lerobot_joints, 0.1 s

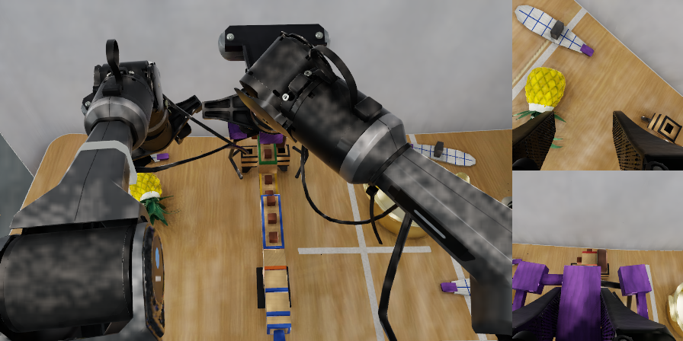R joints 40 86 -83 -28 63 46, 338 25 277, 65 2 -76, 4 -100 0, 31. L joints 6 87 -69 -1 49 -31, 377 201 161, 41 5 -91, 59 -78 22, 49. Camera -51 43 661, 60 0 -80, 0 -100 0
{"right_j1.pos": 40.2, "right_j2.pos": 86.1, "right_j3.pos": -83.0, "right_j4.pos": -28.0, "right_j5.pos": 63.2, "right_j6.pos": 46.5, "right_grip.pos": 31, "left_j1.pos": 5.5, "left_j2.pos": 86.7, "left_j3.pos": -69.4, "left_j4.pos": -1.1, "left_j5.pos": 48.5, "left_j6.pos": -31.2, "left_grip.pos": 50}

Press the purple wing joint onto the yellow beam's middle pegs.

{"right_j1.pos": 40.0, "right_j2.pos": 86.1, "right_j3.pos": -82.6, "right_j4.pos": -27.9, "right_j5.pos": 62.8, "right_j6.pos": 46.6, "right_grip.pos": 18, "left_j1.pos": 5.5, "left_j2.pos": 86.7, "left_j3.pos": -69.4, "left_j4.pos": -1.1, "left_j5.pos": 48.5, "left_j6.pos": -31.2, "left_grip.pos": 50}
